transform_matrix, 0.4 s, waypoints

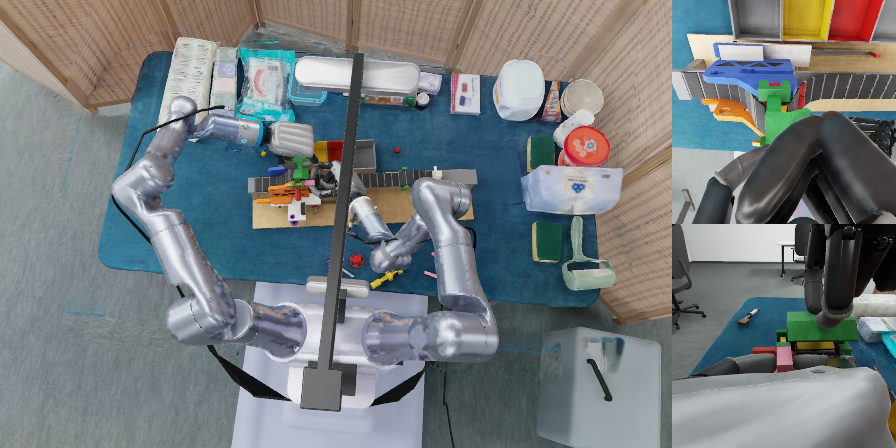R 372 95 167, -10 96 -26, 99 10 -1, 14, tips -10 102 112, -23 123 133, -28 81 85, -45 82 78, -63 85 73. L 403 123 202, -29 -10 -95, 17 -98 5, 13, tips -6 95 114, 14 113 143, 16 84 79, 34 89 74, 51 87 66. Camera -70 -10 1304, 29 3 -96, 9 -100 0
right matrix: -0.018 0.995 -0.098 0.372 0.258 0.100 0.961 0.095 0.966 -0.008 -0.259 0.167; gripper: 0.014; thumb: -0.010 0.102 0.112; index: -0.023 0.123 0.133; middle: -0.028 0.081 0.085; ring: -0.045 0.082 0.078; little: -0.063 0.085 0.073
left matrix: 0.943 0.170 -0.287 0.403 0.147 -0.984 -0.100 0.123 -0.300 0.052 -0.953 0.202; gripper: 0.013; thumb: -0.006 0.095 0.114; index: 0.014 0.113 0.143; middle: 0.016 0.084 0.079; ring: 0.034 0.089 0.074; little: 0.051 0.087 0.066

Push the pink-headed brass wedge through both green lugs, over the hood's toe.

right matrix: -0.016 0.995 -0.098 0.373 0.257 0.098 0.961 0.097 0.966 -0.010 -0.257 0.167; gripper: 0.000
left matrix: 0.942 0.168 -0.292 0.402 0.147 -0.985 -0.091 0.125 -0.303 0.043 -0.952 0.200; gripper: 0.011; thumb: -0.006 0.094 0.115; index: 0.014 0.113 0.144
